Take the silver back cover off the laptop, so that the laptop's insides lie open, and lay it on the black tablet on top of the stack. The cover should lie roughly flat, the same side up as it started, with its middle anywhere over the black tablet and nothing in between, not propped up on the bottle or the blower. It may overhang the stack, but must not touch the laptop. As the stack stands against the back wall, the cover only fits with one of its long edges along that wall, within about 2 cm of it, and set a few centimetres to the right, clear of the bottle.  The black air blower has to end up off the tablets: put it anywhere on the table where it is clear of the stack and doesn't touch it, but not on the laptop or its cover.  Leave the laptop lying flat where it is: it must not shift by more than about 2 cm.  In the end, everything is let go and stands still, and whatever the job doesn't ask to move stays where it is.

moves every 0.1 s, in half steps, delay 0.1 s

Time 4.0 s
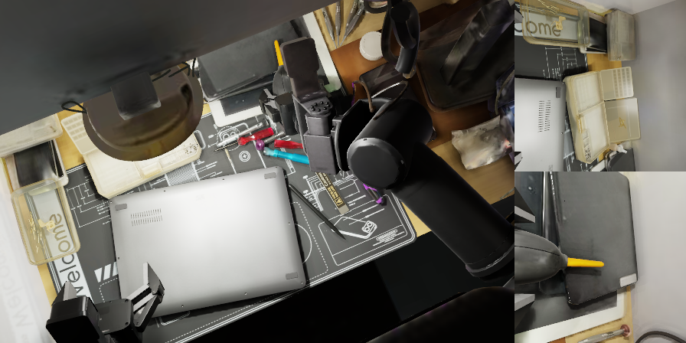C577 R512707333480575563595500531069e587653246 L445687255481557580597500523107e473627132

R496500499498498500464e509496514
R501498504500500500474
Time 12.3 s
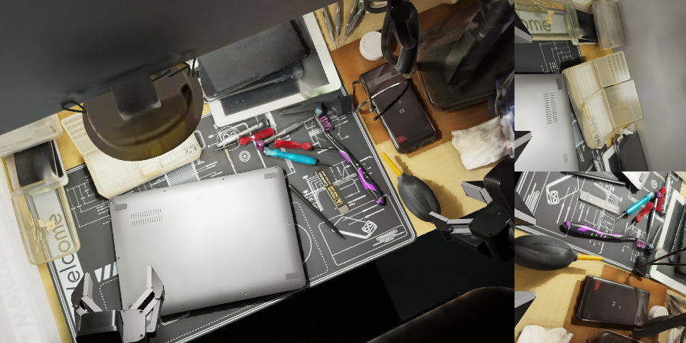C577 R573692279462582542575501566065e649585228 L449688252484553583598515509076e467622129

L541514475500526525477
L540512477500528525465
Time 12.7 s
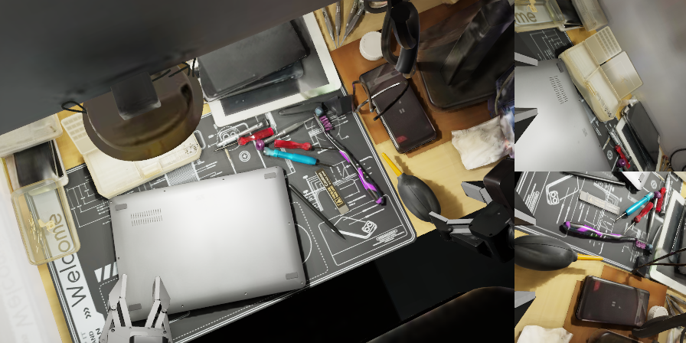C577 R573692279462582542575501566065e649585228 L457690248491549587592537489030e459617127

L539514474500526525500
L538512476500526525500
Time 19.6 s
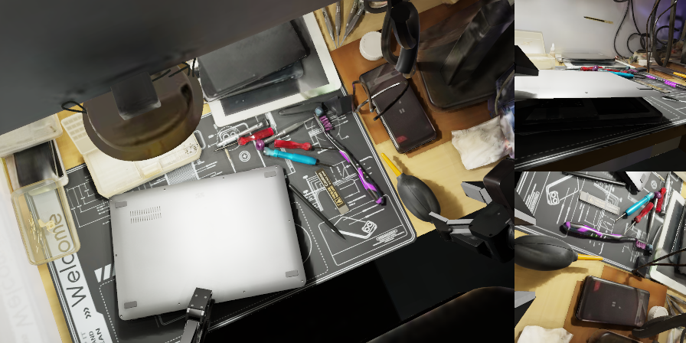C577 R573692279462582542575501566065e649585228 L479701243519526595506596473019e447625136

L506508493530500505481
L504510493530500505485
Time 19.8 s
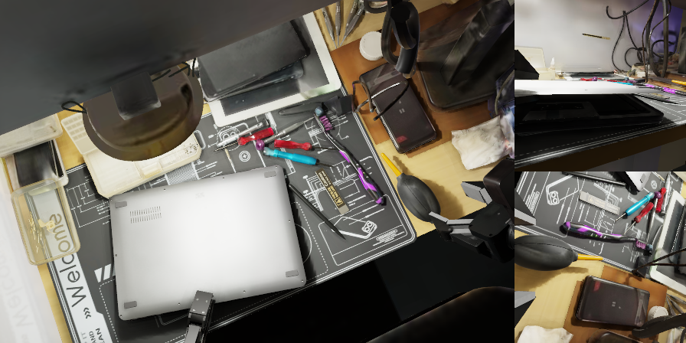C577 R573692279462582542575501566065e649585228 L479701242519517597504598482011e449627137

L505510495516502504494
L507508497
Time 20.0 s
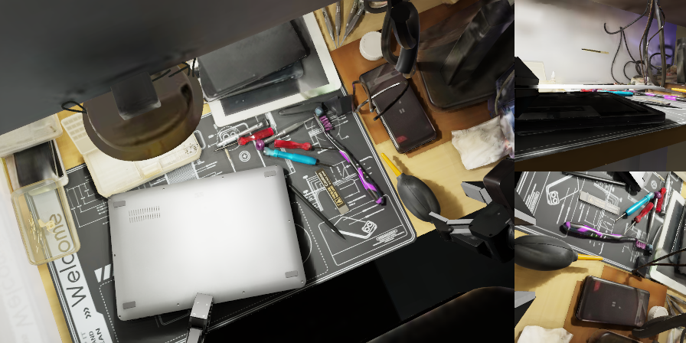C577 R573692279462582542575501566065e649585228 L479702242519509598502600491004e450629138

L504502499
L505502497
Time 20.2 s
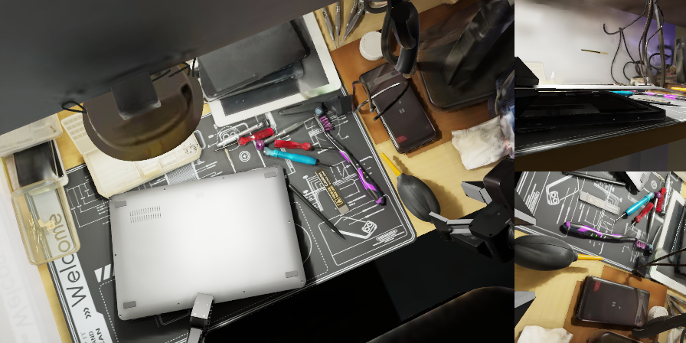C577 R573692279462582542575501566065e649585228 L479702242519508598502600492004e451630138

L505502497
L505502497
L503502497
hold
L500490498
L500478498
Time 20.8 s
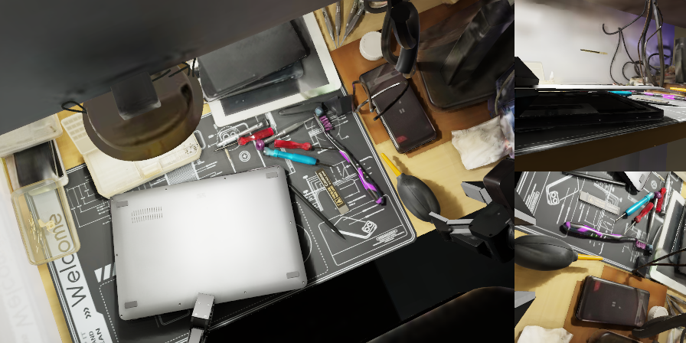C577 R573692279462582542575501566065e649585228 L480702242519508598502600491004e451630138

L501448506506496501497
L499426514512492503497
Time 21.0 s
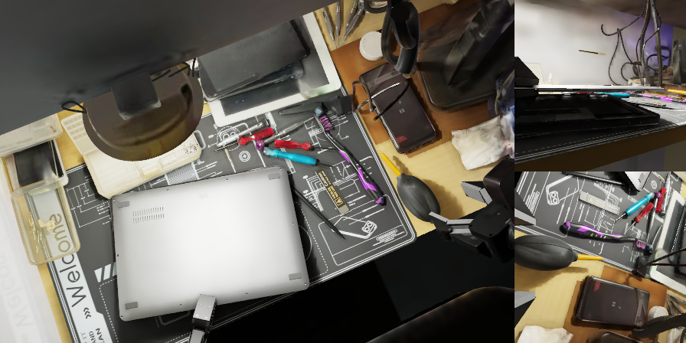C577 R573692279462582542575501566065e649585228 L480699242519508598502600492004e450628137

L495412538514494503497
L490408559512496503497
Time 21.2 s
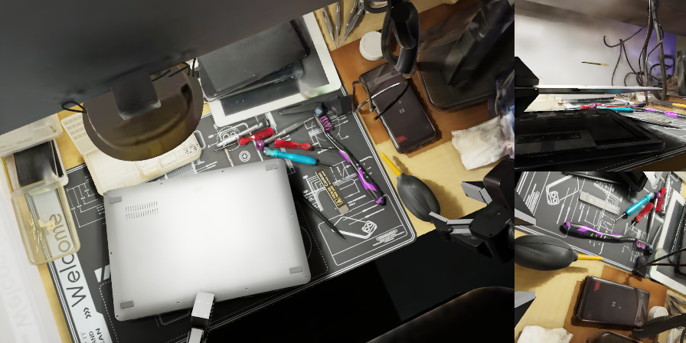C577 R573692279462582542575501566065e649585228 L480691244517504598501600495004e450626135

L488438544508496502497
L494476515
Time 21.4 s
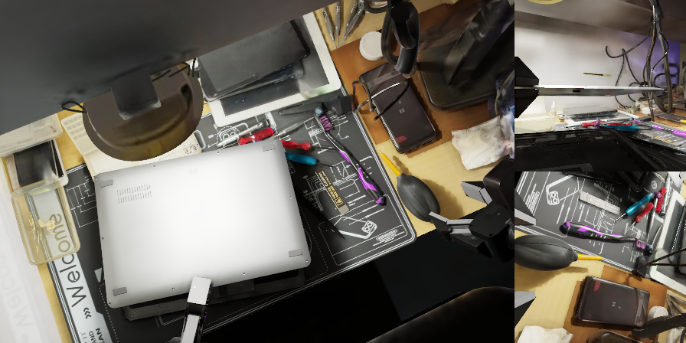C577 R573692279462582542575501566065e649585228 L479683250516501599500600499004e449625135

hold
hold
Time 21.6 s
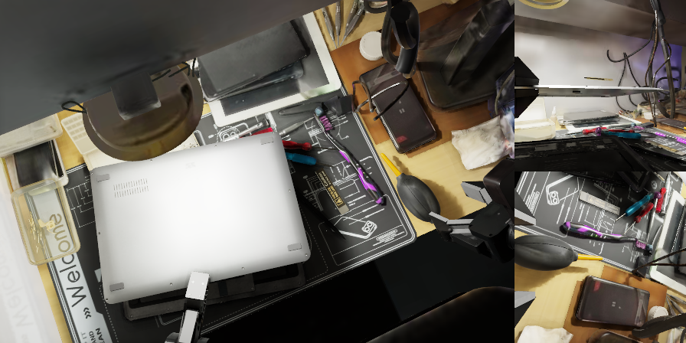C577 R573692279462582542575501566065e649585228 L479682250515501599500600499004e449625135

hold
hold
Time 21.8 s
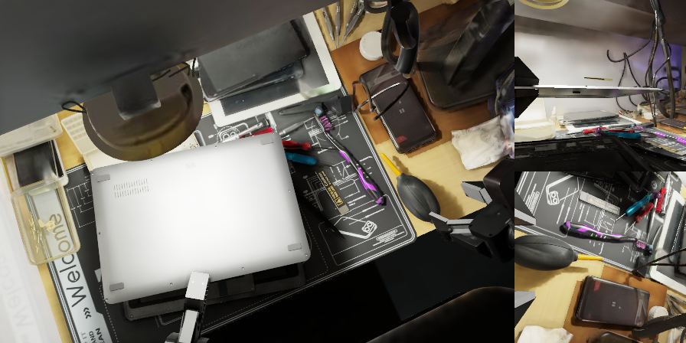C577 R573692279462582542575501566065e649585228 L479682250515501599500600499004e449625135

hold
hold
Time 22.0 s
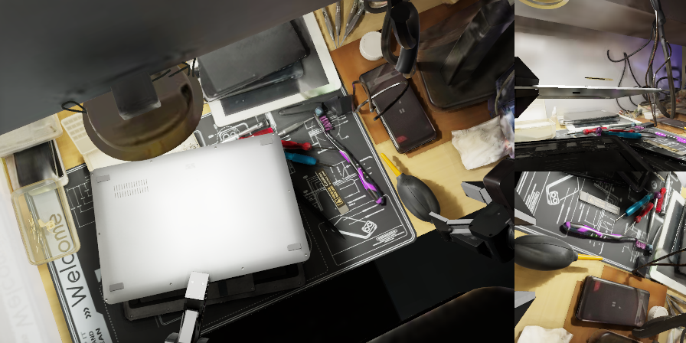C577 R573692279462582542575501566065e649585228 L479682250515501599500600499004e449625135

hold
hold
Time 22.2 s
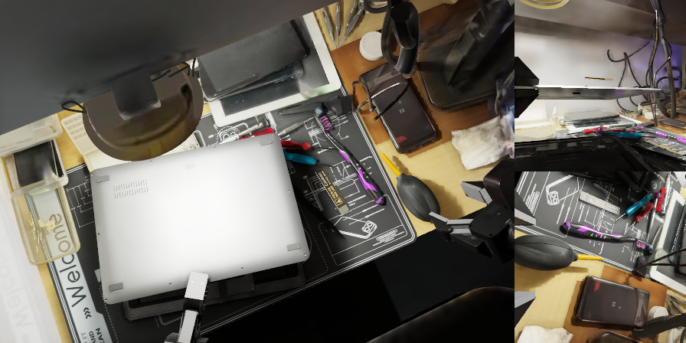C577 R573692279462582542575501566065e649585228 L479682250515501599500600499004e449625135

hold
hold
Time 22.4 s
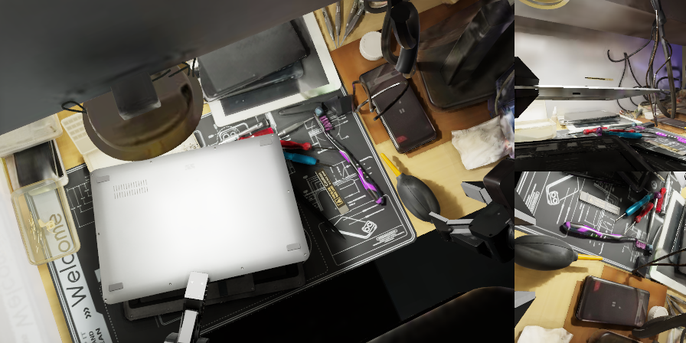C577 R573692279462582542575501566065e649585228 L479682250515501599500600499004e449625135

L512498527500498500497
L524496555500494500497
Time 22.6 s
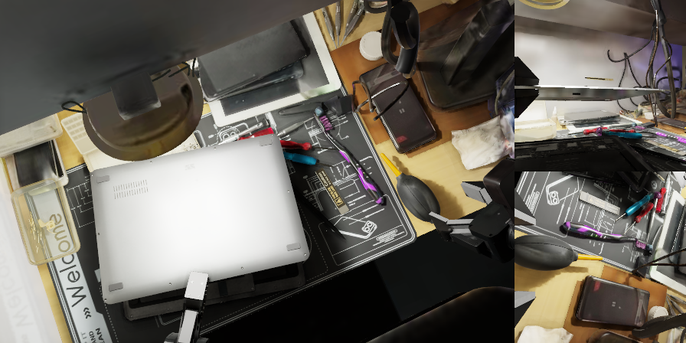C577 R573692279462582542575501566065e649585228 L479682251515501599500600499004e450626135

L530492565502494499497
L530492565502494499497
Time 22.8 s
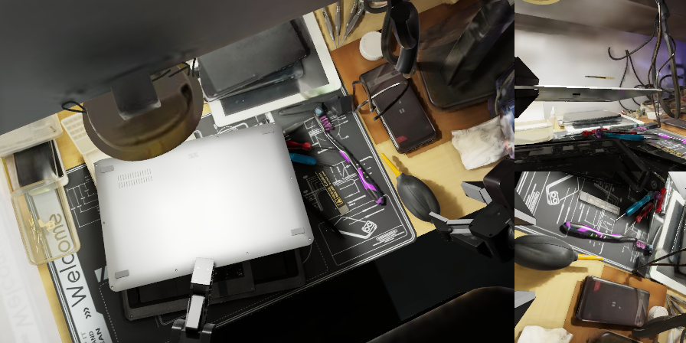C577 R573692279462582542575501566065e649585228 L482681259512501599500600499004e455630138

L530496567502494499497
L530496565502494499497
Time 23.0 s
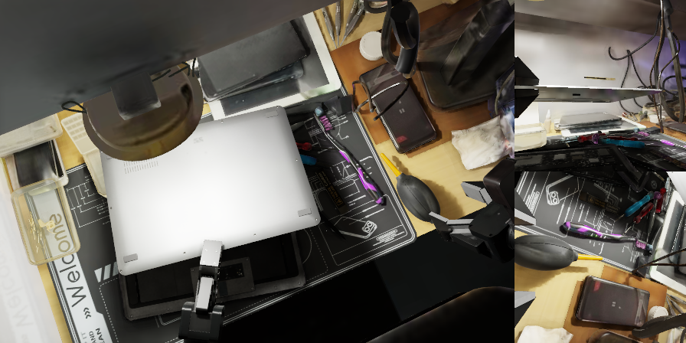C577 R573692279462582542575501566065e649585228 L485681265510500600500600500004e459635141

L530496565500494500497
L530496567500494500497
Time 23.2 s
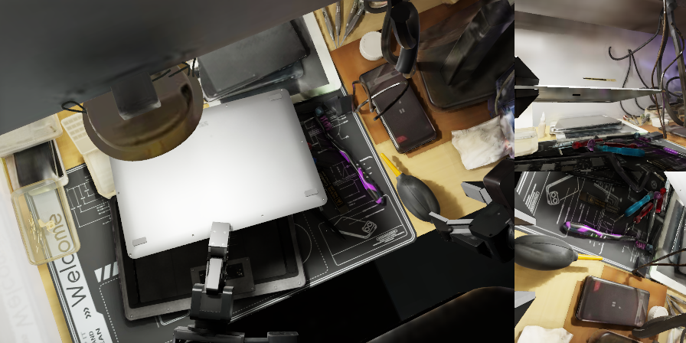C577 R573692279462582542575501566065e649585228 L488681271507501600499600499004e463639145

L528494564500494498497
L519496566500494498497
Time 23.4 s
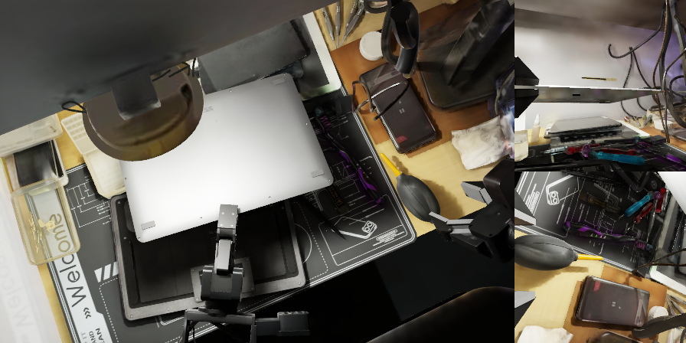C577 R573692279462582542575501566065e649585228 L490680276506501600500600499004e466641148

L514496571
L510496570502496500497e503534558
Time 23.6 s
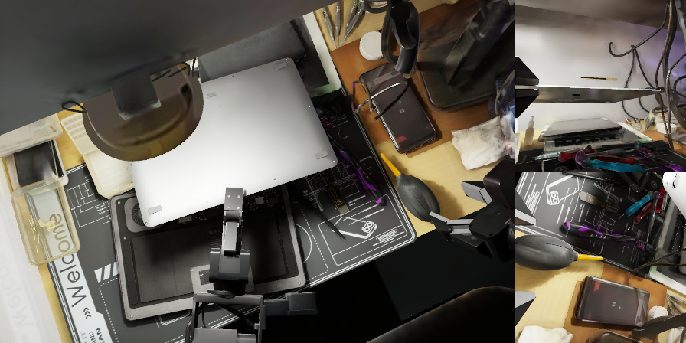C577 R573692279462582542575501566065e649585228 L491680283503501600500600499004e469645152

L506496569e496532563
L507498574500498498497
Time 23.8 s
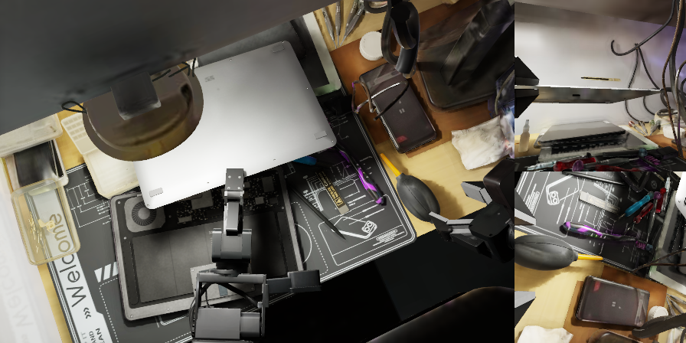C577 R573692279462582542575501566065e649585228 L491680290502501600500600499004e470648158

L502496572
L506496571502498500497e495524567
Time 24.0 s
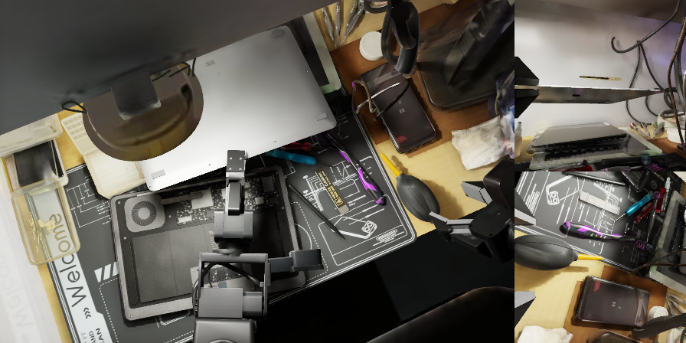C577 R573692279462582542575501566065e649585228 L491680297501501600500600499004e470651164

L505498573500496500497e489522573
L511496566
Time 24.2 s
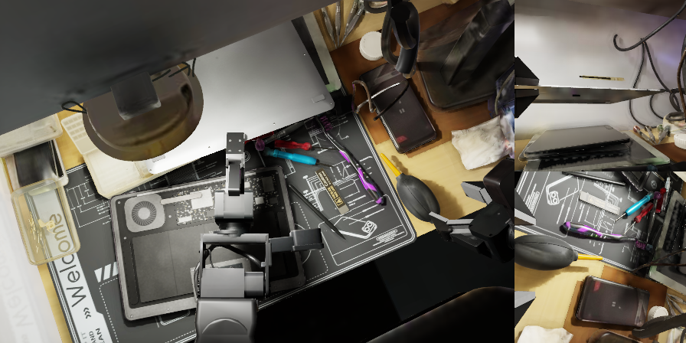C577 R573692279462582542575501566065e649585228 L491680305498501600500600499004e470653172

L531496559
L547502554498498500497
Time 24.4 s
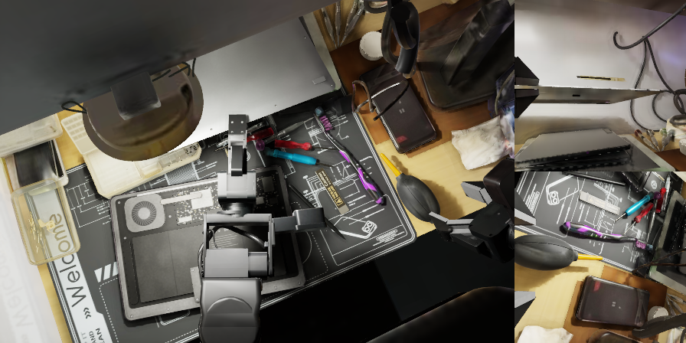C577 R573692279462582542575501566065e649585228 L492680310498501600500600499004e471655177

L544500539e504508552
L548502530497500497497e498506551
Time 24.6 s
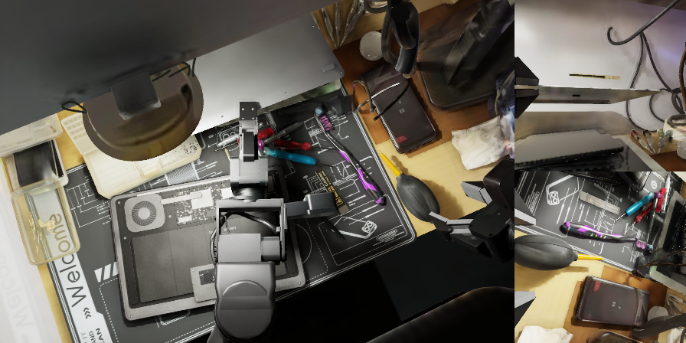C577 R573692279462582542575501566065e649585228 L497680316496502600502600499004e473656183

L563506529
L565502528496502499497
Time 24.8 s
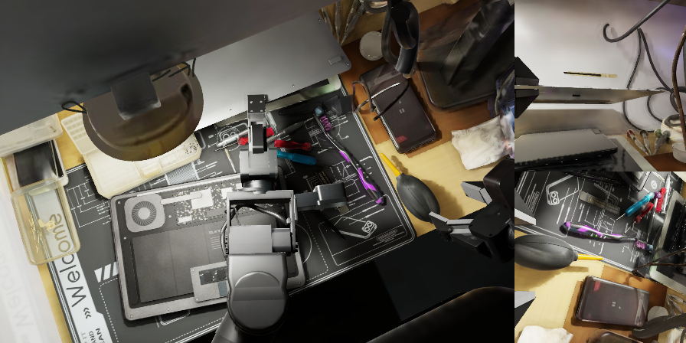C577 R573692279462582542575501566065e649585228 L501680318496503600501600497004e474656186

L559512528496500499497
L557524530495500497497e504498571
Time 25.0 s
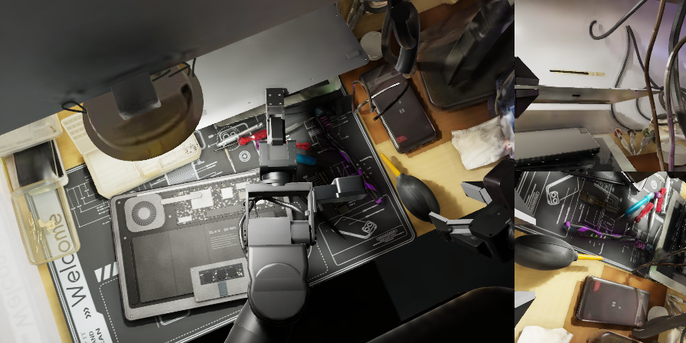C577 R573692279462582542575501566065e649585228 L507681320496504600502600496004e477656191

L547542527493502496497e484498576
L533546524494504501497
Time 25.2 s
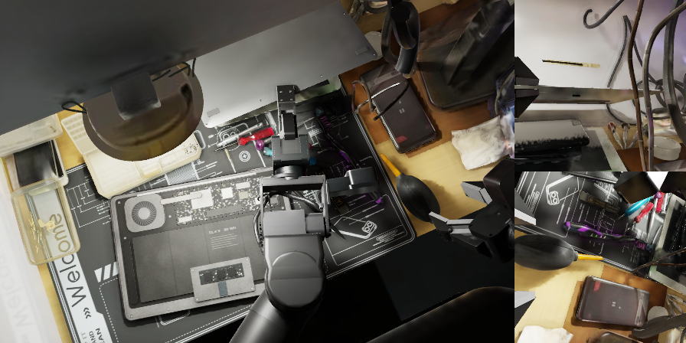C577 R573692279462582542575501566065e649585228 L511685323495507600505600493004e478656197

L513534513494502501497
L511518507
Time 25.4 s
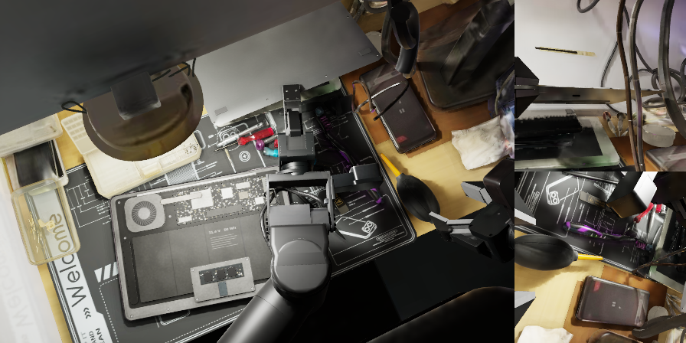C577 R573692279462582542575501566065e649585228 L513690325495510599505599490004e476655203

L505522503
L504522501492502498514
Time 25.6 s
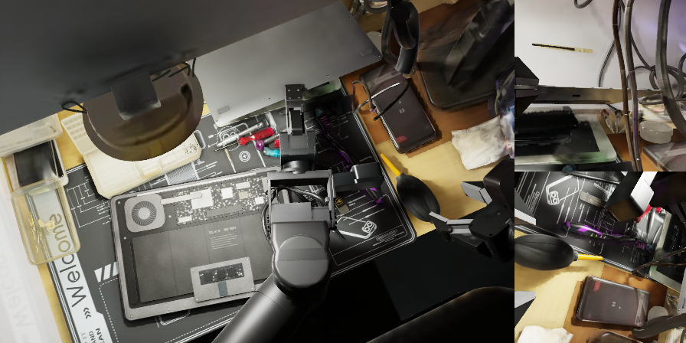C577 R573692279462582542575501566065e649585228 L514692325496510599505599490004e476655204

L506514501485502494512
L502512500476500490519
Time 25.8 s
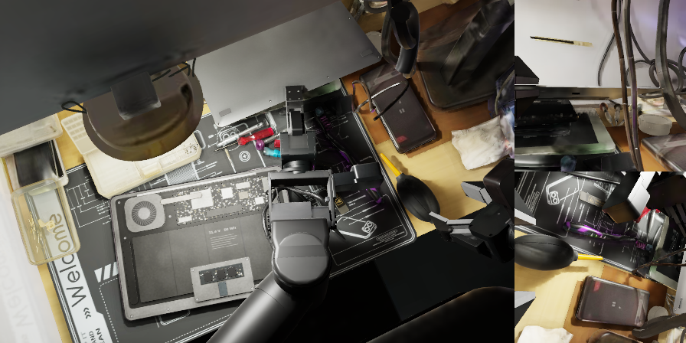C577 R573692279462582542575501566065e649585228 L514694325497516599507599484013e475655206

L500514502470500487512e469498517
L500516502472502487507e468496523
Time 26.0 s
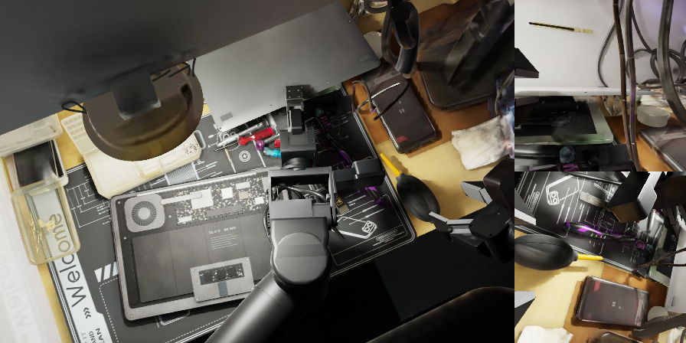C577 R573692279462582542575501566065e649585228 L514696325497525597511596476020e474655206

L504518501476504490500
L502514499483502494500
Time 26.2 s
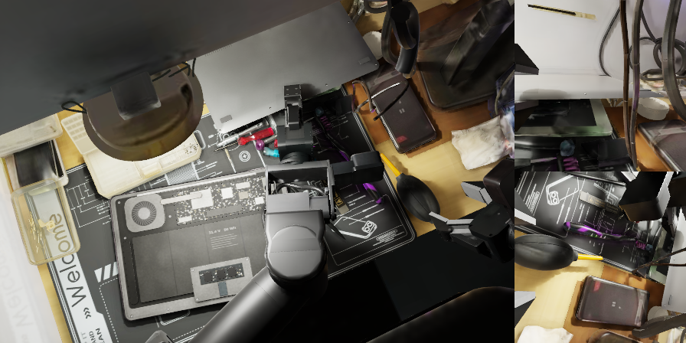C577 R573692279462582542575501566065e649585228 L514697325499534594515593466024e471655208

L500512500487500495500
L498516501485500494500
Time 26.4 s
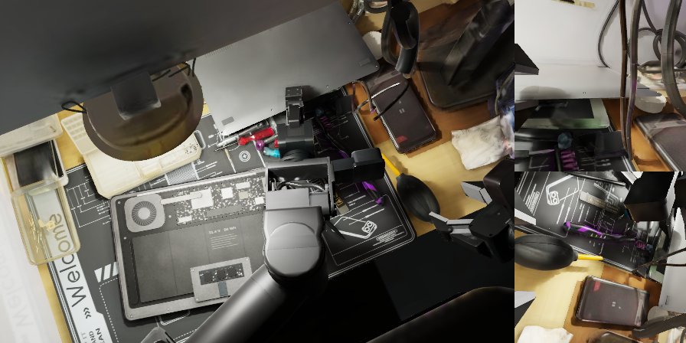C577 R573692279462582542575501566065e649585228 L515699325500540592517590461024e470655209

L498516501483500492500e482494523
L498508501491500496500e480494524
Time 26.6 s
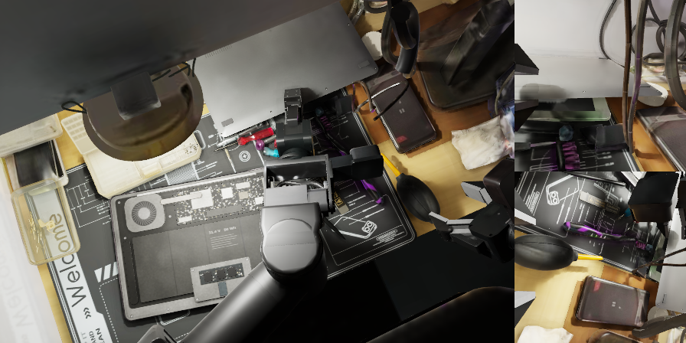C577 R573692279462582542575501566065e649585228 L515701325501547588521586454024e469654210

L500506502492502498500
L502514500489500495500
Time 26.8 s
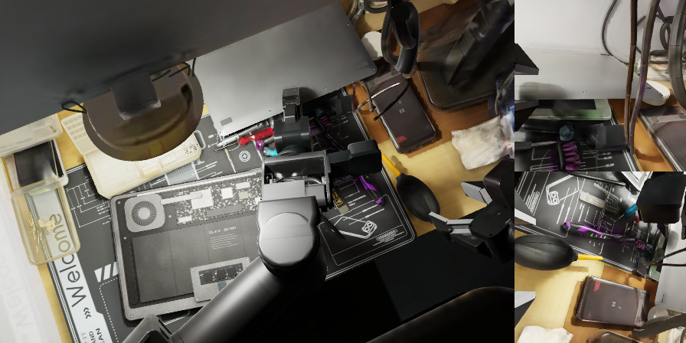C577 R573692279462582542575501566065e649585228 L514701325502548588521585453024e468654212

L500514500487500495500
L500508502492500498500
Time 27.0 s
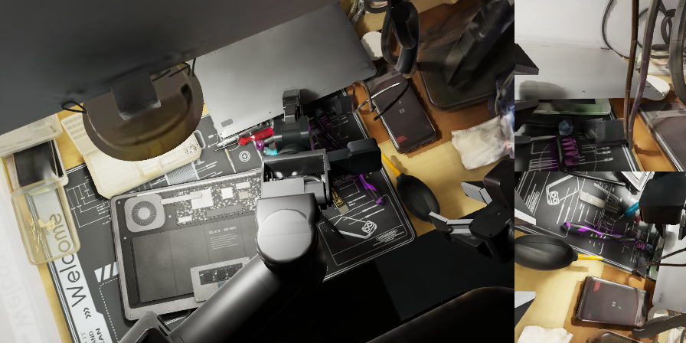C577 R573692279462582542575501566065e649585228 L515703325503552585522583449024e468653213

Le491496510
Le492498508
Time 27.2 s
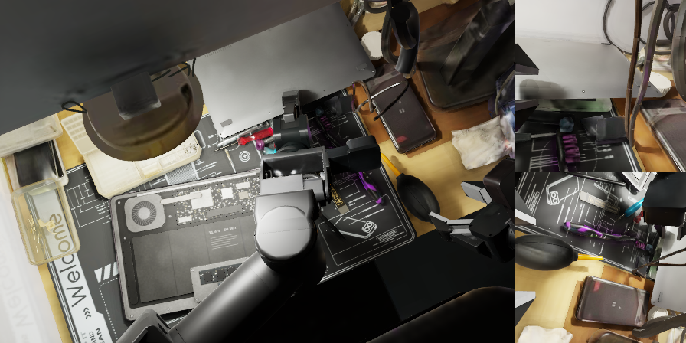C577 R573692279462582542575501566065e649585228 L515704325503554584523582447024e467653213

hold
hold
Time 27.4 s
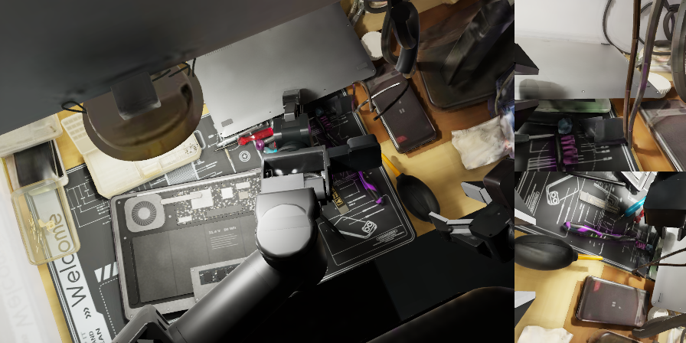C577 R573692279462582542575501566065e649585228 L515703325503554584523582447024e467653214

hold
L501504494
L502508490
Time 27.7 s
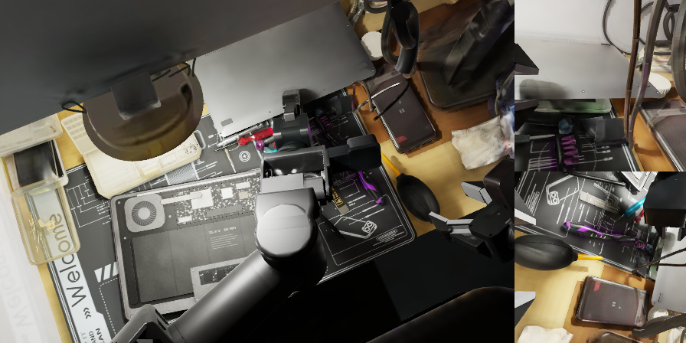C577 R573692279462582542575501566065e649585228 L515703325503554584523582447024e467653214

L507508481
L510506476
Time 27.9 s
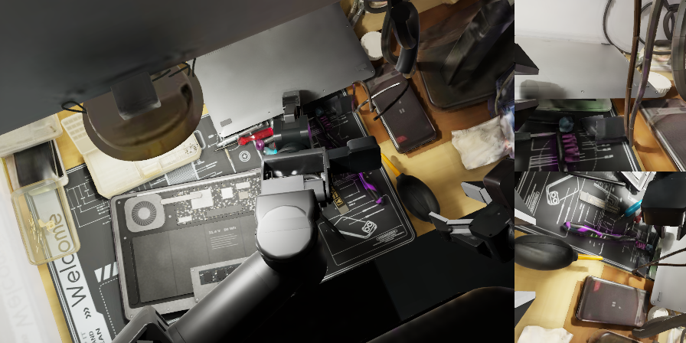C577 R573692279462582542575501566065e649585228 L515704324503553585523582448024e467653214

L516498469
L516490465e488502491
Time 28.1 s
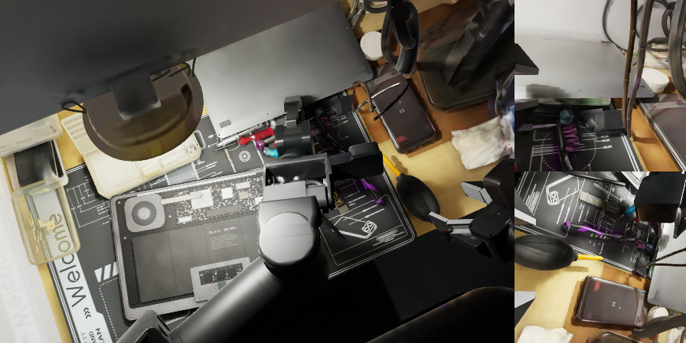C577 R573692279462582542575501566065e649585228 L516704322502553585523582448024e467654212

L524476452e484502490
L527458447
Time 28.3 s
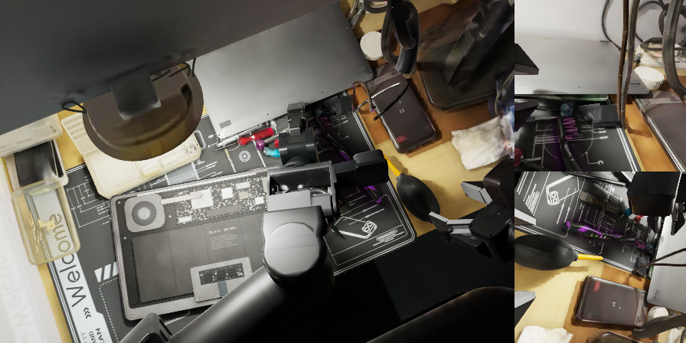C577 R573692279462582542575501566065e649585228 L517702318502554584523582447024e466654211

L532444442
L531442437
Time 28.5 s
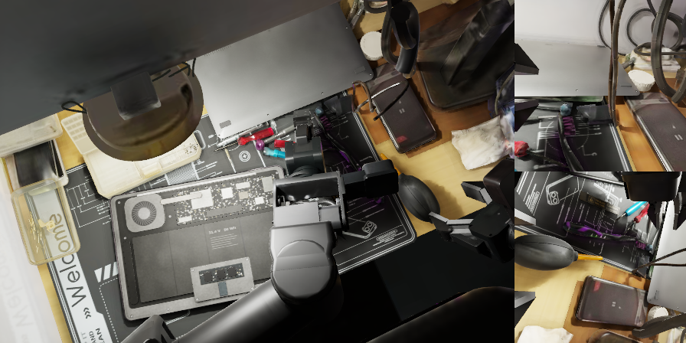C577 R573692279462582542575501566065e649585228 L519697313502553585523582448024e465654210

L521464462
L511490486
